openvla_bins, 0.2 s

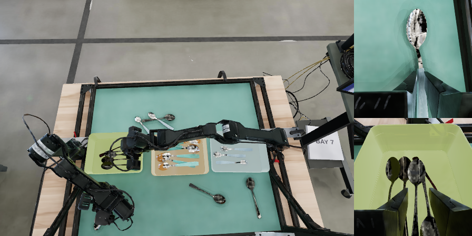R -240 149 938, -80 27 54, -4 -92 40, 25. L -327 389 892, -44 59 67, -90 -28 -34, 9. Camera 988, 0 -40 -92

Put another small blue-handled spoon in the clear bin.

129 128 128 128 128 128 83 128 128 128 128 128 128 0
